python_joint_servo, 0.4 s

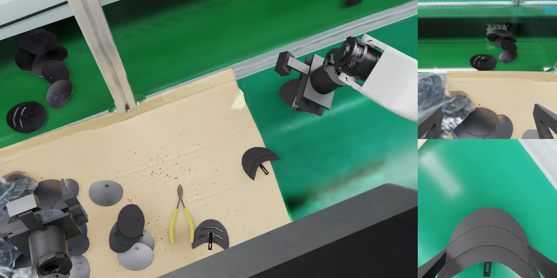R joints -6 -57 31 98 -16 -47 38, 489 -330 14, 22 27 -94, 77 -64 0, 70. L joints -32 3 2 -127 4 27 -1, 442 237 144, 93 0 -37, -1 -100 -1, 89. Camera 150 30 989, 31 -13 -94, -38 -92 0
right.servo_j([-0.105, -0.991, 0.539, 1.719, -0.271, -0.813, 0.666])
right.gripper.move(0.070)
left.servo_j([-0.551, 0.060, 0.028, -2.209, 0.065, 0.471, -0.016])
left.gripper.move(0.089)

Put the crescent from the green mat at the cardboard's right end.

right.servo_j([-0.119, -1.079, 0.550, 1.846, -0.263, -0.820, 0.737])
right.gripper.move(0.028)
left.gripper.move(0.090)
